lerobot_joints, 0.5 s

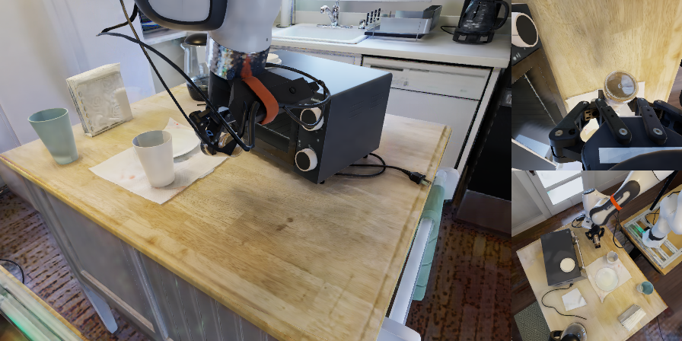R joints -22 5 -13 -136 29 131 -128, 422 -216 127, 12 36 -93, -95 32 0, 43. Camera 14 -558 405, 70 46 -54, 53 -85 -4
{"j1.pos": -22.4, "j2.pos": 5.3, "j3.pos": -13.2, "j4.pos": -136.1, "j5.pos": 29.4, "j6.pos": 130.6, "j7.pos": -127.8, "grip.pos": 48}

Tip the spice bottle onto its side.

{"j1.pos": -32.9, "j2.pos": 31.0, "j3.pos": -10.8, "j4.pos": -117.9, "j5.pos": 48.1, "j6.pos": 111.9, "j7.pos": -152.0, "grip.pos": 25}
